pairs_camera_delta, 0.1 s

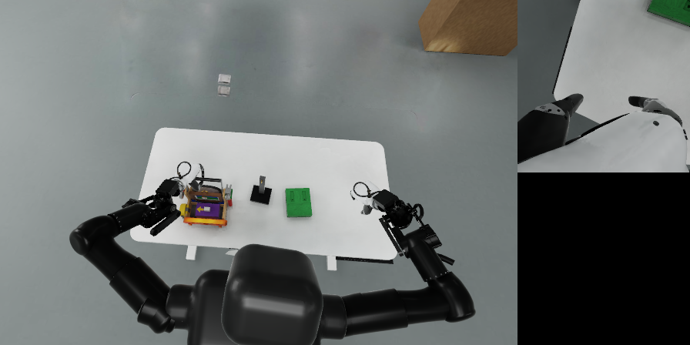R 382 127 1048, 4 55 83, -34 -78 53, 50, tips -18 108 204, -17 181 219, -32 110 174, -53 115 167, -72 125 156. L -228 28 1121, 48 31 82, 10 -95 30, 12, tips 30 117 189, 33 167 199, 39 126 148, 60 131 142, 82 134 135. Camera 1247, 1 -41 -91

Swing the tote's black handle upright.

R: position x=+0 y=+0 z=+0 grip=-2 thumb thumb_x=+0 thumb_y=-1 thumb_z=+0 index index_x=+0 index_y=+0 index_z=+0 ring ring_x=+0 ring_y=+0 ring_z=+0 | L: position x=-2 y=+9 z=-8 rotation rx=+8.0 ry=+0.5 rz=-0.6 grip=-6 middle middle_x=+0 middle_y=+0 middle_z=+0 ring ring_x=+0 ring_y=+0 ring_z=+0
